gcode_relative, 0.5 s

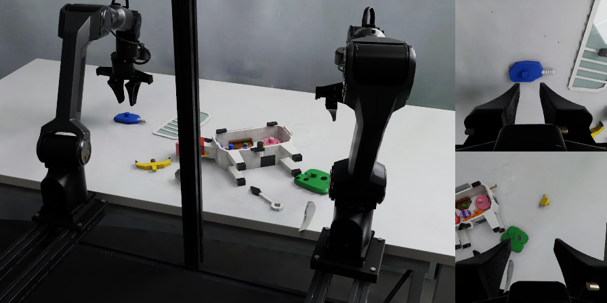R 247 -262 182, 46 7 -88, 13 -99 0, 67. L 422 351 73, 4 0 -100, -13 -99 0, 30. Camera -943 -322 740, 84 24 -49, 27 -96 0

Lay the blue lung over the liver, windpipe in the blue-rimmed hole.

T1 G91 G1 X0.0 Y0.0 Z0.0 A0.0 B0.0 C0.0 S66.5
T2 G91 G1 X0.6 Y4.6 Z-1.0 A0.1 B0.0 C0.5 S31.1
